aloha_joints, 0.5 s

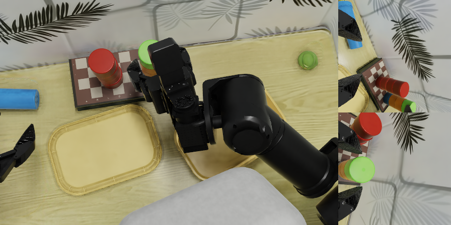R joints -19 -15 38 -122 -72 57 -71, 460 8 182, 73 15 -67, 21 -98 0, 65. L joints 35 26 32 -147 21 55 -35, 364 297 197, 71 -39 -58, -48 -88 0, 65. Camera 147 24 1119, 20 -3 -98, -16 -99 0
[0.608, 0.450, 0.556, -2.559, 0.364, 0.959, -0.611, 0.71, -0.339, -0.270, 0.664, -2.128, -1.251, 1.000, -1.233, 0.71]

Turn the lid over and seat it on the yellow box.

[0.608, 0.450, 0.556, -2.559, 0.364, 0.959, -0.611, 0.72, -0.402, -0.238, 0.619, -2.160, -1.423, 1.061, -1.388, 0.72]
